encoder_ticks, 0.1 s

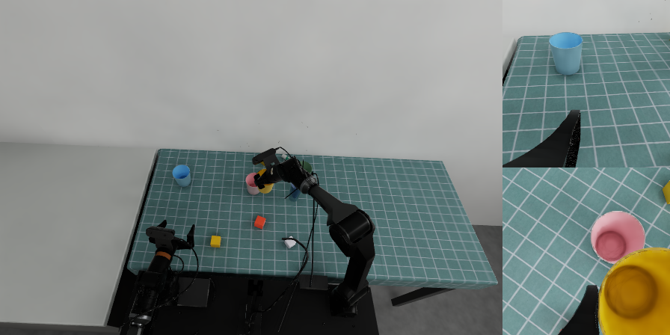R joints 36 105 -88 0 45 0, 389 -20 201, 40 28 -87, 57 -82 0, 77. L joints -5 1 0 -2 21 0, 177 283 167, 93 -11 -36, -11 -99 3, 100. Camera -184 27 1086, 57 1 -82, 6 -100 3
2456,3247,1052,2048,2565,2049,77,1996,2060,2051,2024,2293,2052,100

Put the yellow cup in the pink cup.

2463,3324,944,2041,2606,2058,65,1996,2060,2051,2024,2293,2052,100
